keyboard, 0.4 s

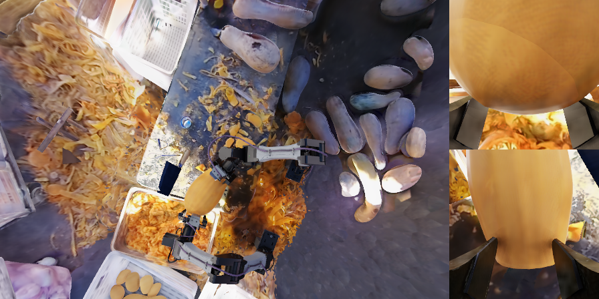R -30 1188 16, -61 50 -62, -71 2 71, 70. L -143 1260 -148, 24 40 88, 96 5 -29, 87. Camera 1307, 0 99 13, 100 0 0

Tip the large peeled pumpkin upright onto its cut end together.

R> d8 w8 L> d8 r32 w9 i4 e1 l1
